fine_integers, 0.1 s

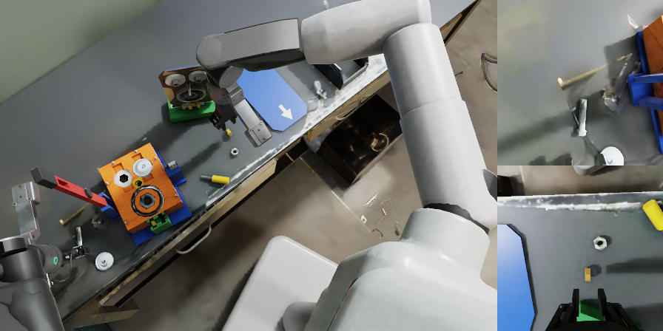R 443 -313 68, 0 0 -100, 41 91 0, 23. L 578 141 61, 11 -9 -99, -64 -77 0, 33. Camera 193 22 965, 16 -28 -95, -87 -49 0
44297,-31257,6817,6649,30682,73,2296,57759,14111,6124,29048,-10530,2025,3290

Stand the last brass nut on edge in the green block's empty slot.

44258,-31229,5954,6535,30695,77,2170,57748,14116,6119,29043,-10525,2027,3368
